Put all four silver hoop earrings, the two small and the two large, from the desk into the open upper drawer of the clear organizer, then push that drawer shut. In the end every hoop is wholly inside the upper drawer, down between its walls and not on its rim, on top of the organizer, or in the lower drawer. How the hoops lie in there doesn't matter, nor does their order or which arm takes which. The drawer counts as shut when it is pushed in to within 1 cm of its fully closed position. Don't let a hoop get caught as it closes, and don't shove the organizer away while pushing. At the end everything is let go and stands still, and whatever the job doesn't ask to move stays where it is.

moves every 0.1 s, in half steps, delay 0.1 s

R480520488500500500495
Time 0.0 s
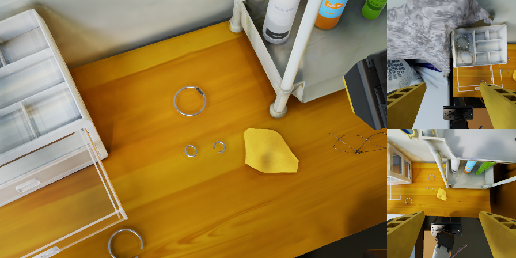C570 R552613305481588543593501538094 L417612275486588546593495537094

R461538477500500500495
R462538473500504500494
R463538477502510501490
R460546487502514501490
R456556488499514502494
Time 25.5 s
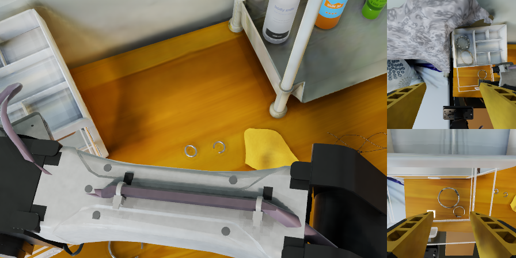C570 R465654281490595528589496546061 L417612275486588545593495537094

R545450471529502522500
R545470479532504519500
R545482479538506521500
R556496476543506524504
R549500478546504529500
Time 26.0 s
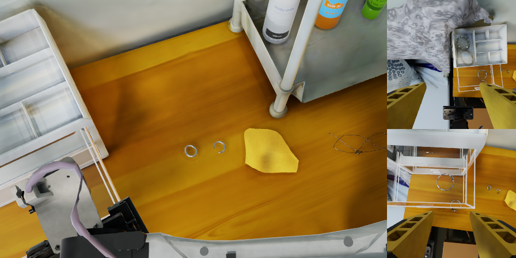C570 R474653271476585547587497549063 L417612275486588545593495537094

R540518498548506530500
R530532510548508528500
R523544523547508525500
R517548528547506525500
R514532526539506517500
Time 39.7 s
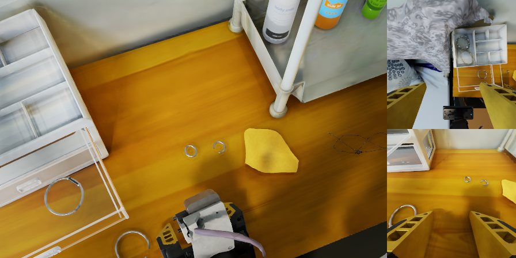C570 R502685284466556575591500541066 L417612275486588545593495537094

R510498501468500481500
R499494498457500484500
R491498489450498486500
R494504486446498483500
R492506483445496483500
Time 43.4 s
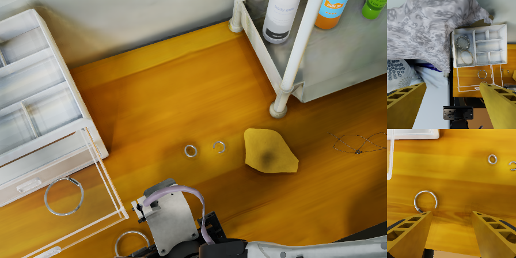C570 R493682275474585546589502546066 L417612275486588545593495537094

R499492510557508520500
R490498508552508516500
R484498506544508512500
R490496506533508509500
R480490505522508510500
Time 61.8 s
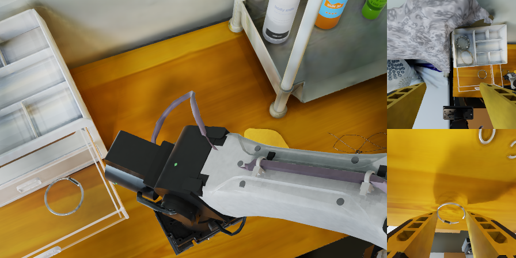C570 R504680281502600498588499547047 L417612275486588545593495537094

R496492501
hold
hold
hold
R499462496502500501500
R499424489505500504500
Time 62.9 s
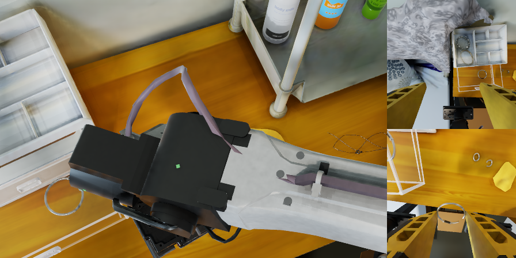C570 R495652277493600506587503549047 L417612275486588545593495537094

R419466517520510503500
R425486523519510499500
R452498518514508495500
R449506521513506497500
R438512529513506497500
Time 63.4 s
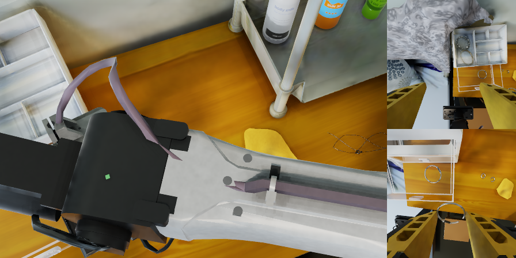C570 R481645279489598515589503546047 L417612275486588545593495537094

R421516532515504498500
R441518525513504497500
R444530524511504497500
R437538526511504497500
R428546530511502497500
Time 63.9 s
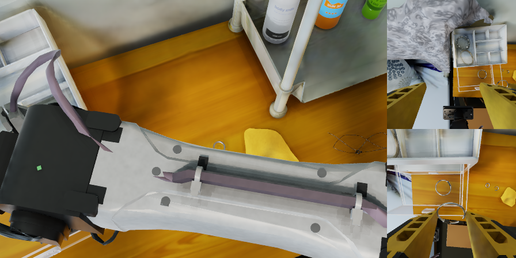C570 R467646284487597521590503544047 L417612275486588545593495537094

R451544522507502496500
R474550514505502495500
R487550509505502497500
R494560507504502493500
R507570504504502486500
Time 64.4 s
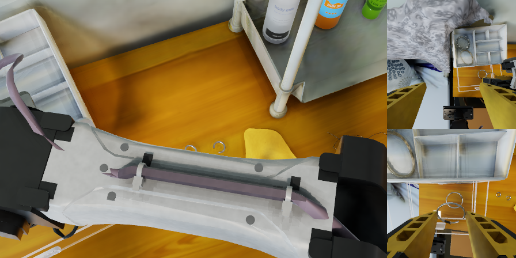C570 R459650286483596523590505544047 L417612275486588545593495537094

R509570505504502486500
R510566503502500486500
R512564501502500486500
R510562503501500488500
R512562501502500486500
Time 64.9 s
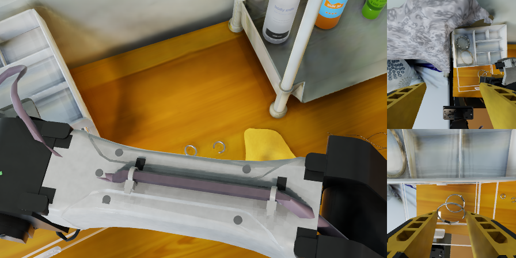C570 R459655287483596524590505544047 L417612275486588545593495537094

R512560501502500486500
R512556501502500486500
R512552501502500486500
R514548502502500486500
R512546501501500488500
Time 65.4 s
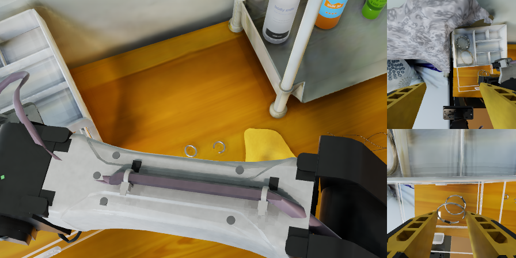C570 R459658287484596524590504544047 L417612275486588545593495537094

R512536501501500490500
R506518502502500494500
R501504502
hold
hold
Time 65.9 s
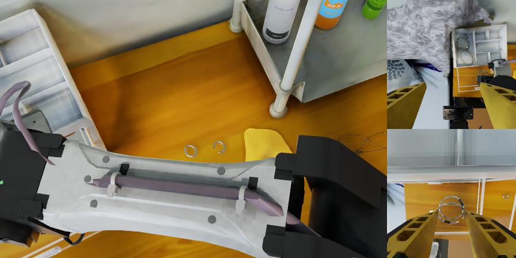C570 R460663287489596524590499544047 L417612275486588545593495537094

hold
hold
R501500498500500500514
R501502498500500500511
R501502498500500500506
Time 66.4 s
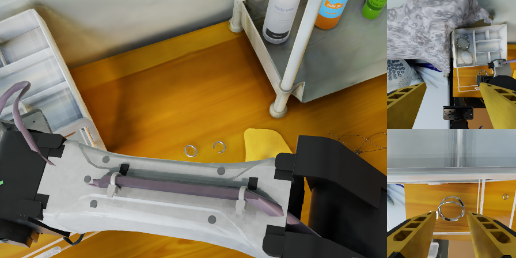C570 R460663287489596525590499544059 L417612275486588545593495537094

hold
hold
hold
R500464500
R500428500
R522402518499500504500
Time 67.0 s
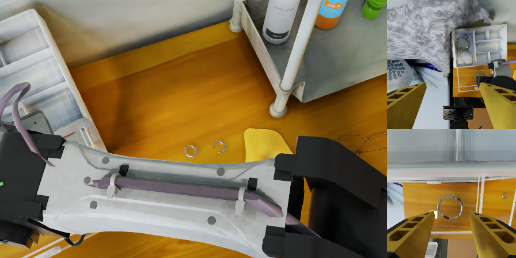C570 R463661286494597523590495544059 L417612275486588545593495537094

R539392540499498510500
R562418546496494507495
R568430556493494511495
R576454548490490506490
R561476529489490501491
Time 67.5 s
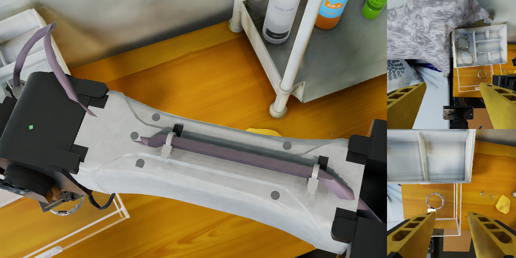C570 R473649295493597522589497545051 L417612275486588545593495537094

R560494525488488499490
R563504526485486500491
R572510532485486500494
R551498524488488505500
R544508520488486505500
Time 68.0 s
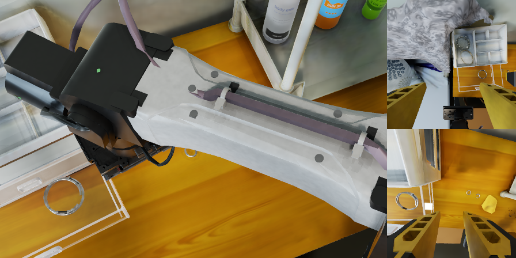C570 R487655301499599513587494549038 L417612275486588545593495537094

R542520520488486505500
R554534523487486503500
R541522517489488503500
R532526513489488503500
R525536513490488506500
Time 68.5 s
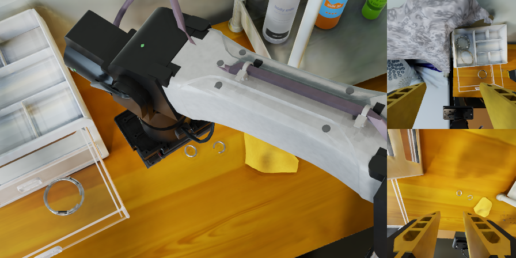C570 R496663306501600506584496555038 L417612275486588545593495537094

R531550515487488503500
R528542510487490501500
R517542507489492501500
R508542502491494502500
R506542500491496502500
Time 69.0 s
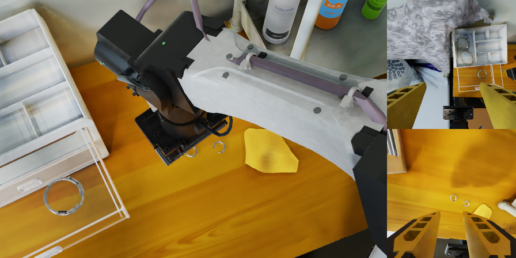C570 R500673308502600503581497559038 L417612275486588545593495537094

R508536500491498502500
R506528500493498502500
R506522502493500504500
R504518501493500504500
R504518501493500502500
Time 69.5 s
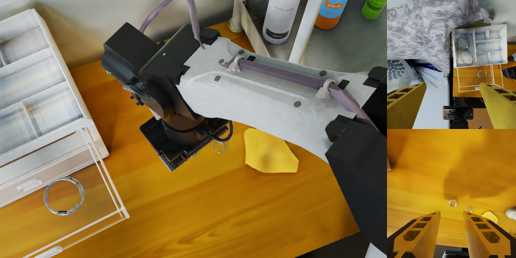C570 R501680308503600501580497560038 L417612275486588545593495537094

R504518499493500502500
R504518499493500502500
R504512501495500503500
R502506501495502505500
R502502501495502505500
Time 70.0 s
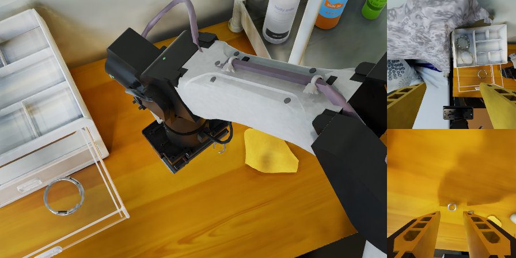C570 R502683308504600500579497561038 L417612275486588545593495537094

R502500501495502505500
R501500502495502505500
R499500502495502505500
hold
hold
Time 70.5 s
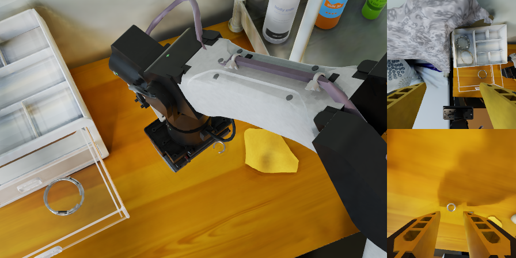C570 R502683308502600498580499560038 L417612275486588545593495537094

hold
R502506501500500500495
R504512501500500500495
R504514501
R507516498
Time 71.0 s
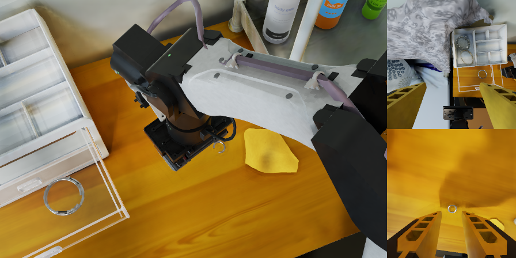C570 R502684309501600498580501561034 L417612275486588545593495537094

R505518497
R505514497
R505514497
R504514499
R504512499
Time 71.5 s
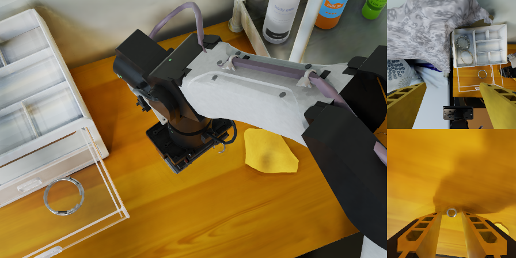C570 R502687309501600498579501561034 L417612275486588545593495537094

R505508497
R505506497
R505506497
R505506497
R505506497
R505506497
R505506497
R505506497
R505506497
R505506497
R505506497
R505506497
R505506497501500498495
R505506497501500498495
R503506497501500498490
R504506495499500498490
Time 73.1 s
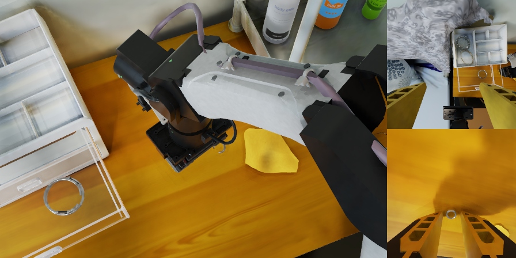C570 R502687309501600498580501561026 L417612275486588545593495537094

R505506495499500498490
R505506495499500498490
R505506495499500498491
R505506495499500498492
R505506495499500498495
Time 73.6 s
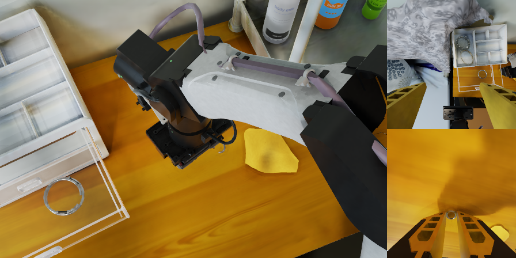C570 R502687309500600499580501561017 L417612275486588545593495537094

R505506495499500498495
R505494495499500498505
R505482495
R503462497
R501440498
R487442511507500506500
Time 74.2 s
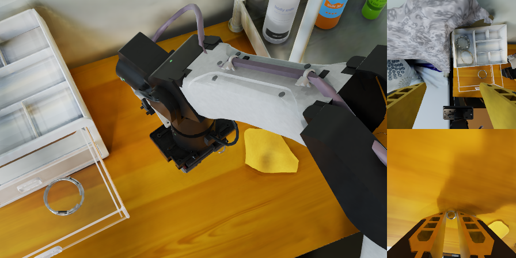C570 R506686305507600493580499561017 L417612275486588545593495537094

R472444526513500512500
R470450527513500514500
R473452524513500512500
R473454524513500512500
R473454524513500512500
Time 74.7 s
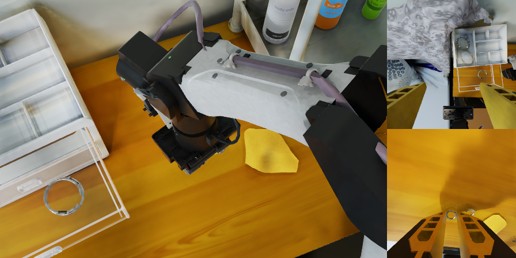C570 R505684306506600494580499561017 L417612275486588545593495537094

R478462519511500511500
R487478509507500506500
R496494501
hold
hold
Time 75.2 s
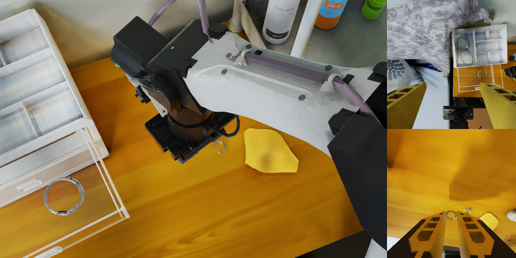C570 R502679309501600498580500561017 L417612275486588545593495537094

hold
R498462499502502501500
R496424499504504501500
R472392495512508509500
R451378491519510514500
R433386473521514514500
R424400467522518512500
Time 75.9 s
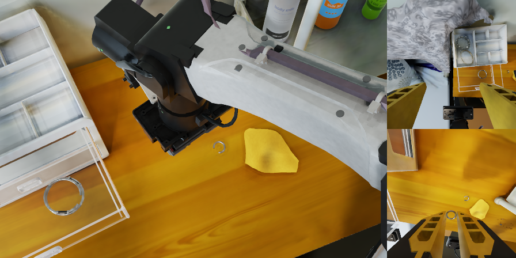C570 R496659306497600504581500558017 L417612275486588545593495537094

R425430465520520512500
R428452468518520509500
R434466469515522506500
R457486482510518501500
R453508483508516500500
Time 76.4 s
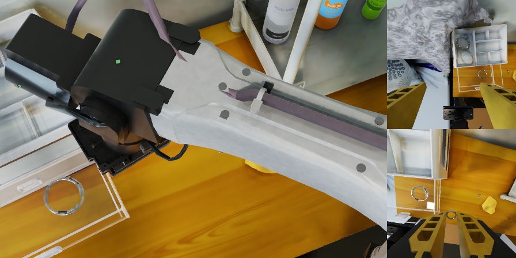C570 R481645297488598515585502552017 L417612275486588545593495537094

R444518476509516498500
R428518468511514499500
R446518477509512498500
R453534483509512498500
R449548482509512498500
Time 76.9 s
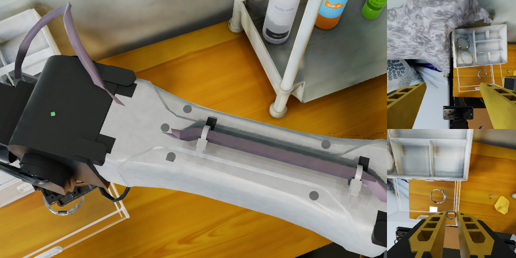C570 R471645291487597520588502547017 L417612275486588545593495537094

R440556477509510498500
R457548484505508495500
R478550496505506495500
R488550507505506497500
R496560505504504495500
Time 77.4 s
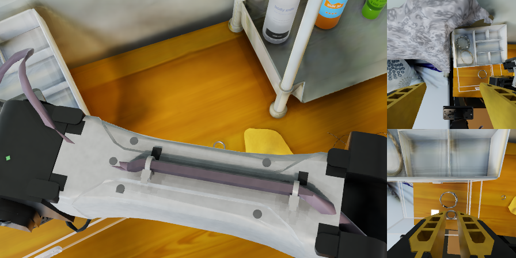C570 R461650288484596524589504544017 L417612275486588545593495537094

R511570499501502488500
R513568497501500488500
R513560499501500488500
R513556499501500488500
R511554499501500488500
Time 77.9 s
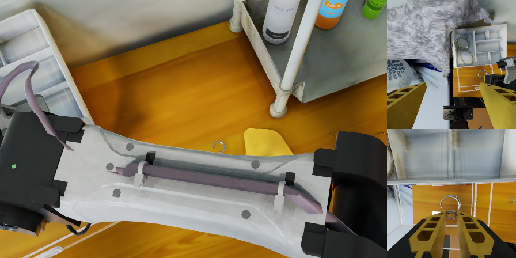C570 R461656288484596524590504544017 L417612275486588545593495537094

R511556499501500488500
R511558497501500488500
R513554497501500488500
R513550497500500485500
R513544497501500488500
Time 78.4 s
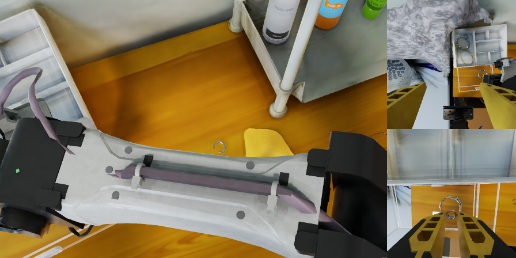C570 R461659288484596524590504544017 L417612275486588545593495537094

R511542497501500488500
R513542497501500488500
R513540497501500488500
R509534498501500490500
R504520499500500494500
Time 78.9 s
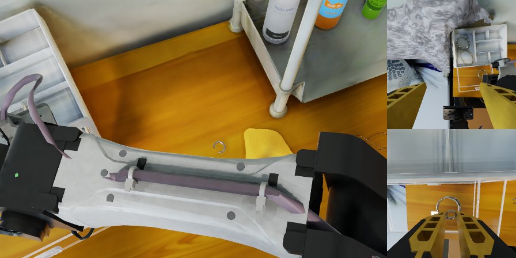C570 R462663288488596524590500544017 L417612275486588545593495537094

R502508501
hold
hold
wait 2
R500500500500500500514
R500500500500500500511
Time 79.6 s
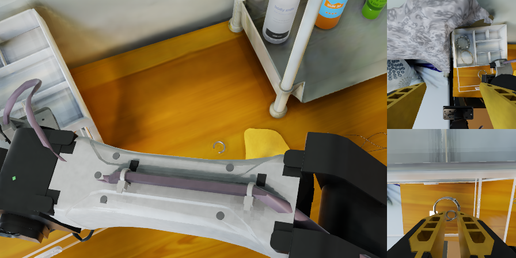C570 R462664288489596524590499544021 L417612275486588545593495537094

R500500500500500500506
hold
hold
hold
R500468500
R500436500
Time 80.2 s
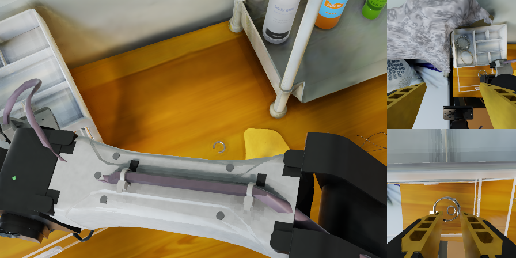C570 R463664288490597524590498544028 L417612275486588545593495537094

R515402512501498504500
R522384525501496511500
R549406534500482508500
R558420545499472510500
R560442539498468508500
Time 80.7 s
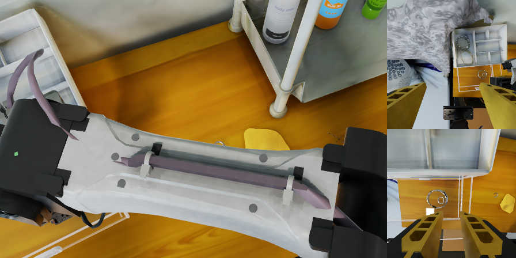C570 R471651292493597523588495547028 L417612275486588545593495537094

R566468531494458498507
R569482527491450495507
R573490528491446495506
R573492528492442498500
R564498524492440498500
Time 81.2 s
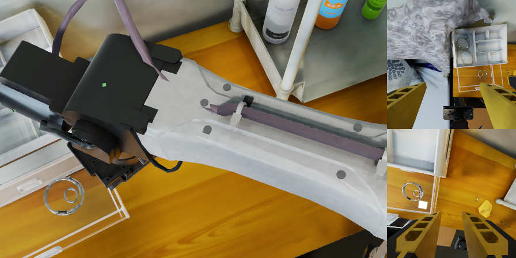C570 R487651299494598516574493567036 L417612275486588545593495537094

R561506521490438497500
R555514519490438497500
R553518519490438497500
R551522518492438500500
R549526518492438500500
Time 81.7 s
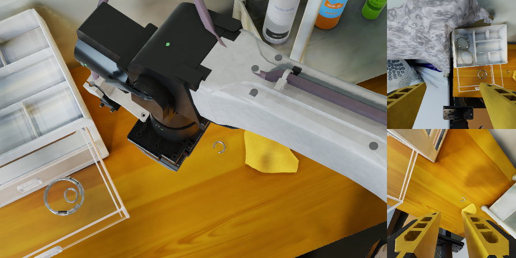C570 R500658305498600508548494587036 L417612275486588545593495537094

R548532515492438500500
R546536515492438500500
R540546513492440500500
R534550511492444500500
R523542506492454500500
